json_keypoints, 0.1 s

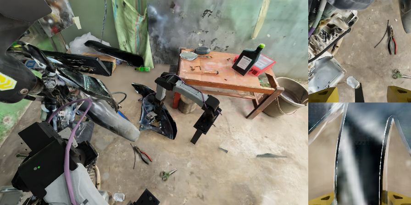R 357 -229 53, -2 42 -91, 99 -11 -7, 36. L 239 283 654, 36 -12 -93, -17 -98 6, 40. Camera -28 231 1151, 38 -45 -81, -76 -64 0
{"right": {"points": [359.3, -278.8, 161.5, 329.2, -225.7, 54.5, 384.3, -231.6, 50.5]}, "left": {"points": [196.3, 297.0, 765.6, 233.9, 253.7, 656.1, 244.0, 312.3, 652.6]}}

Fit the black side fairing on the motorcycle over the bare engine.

{"right": {"points": [358.3, -273.2, 205.0, 355.6, -221.1, 95.9, 385.3, -223.0, 98.3]}, "left": {"points": [184.2, 271.9, 746.7, 211.6, 221.4, 637.2, 224.8, 278.8, 630.1]}}
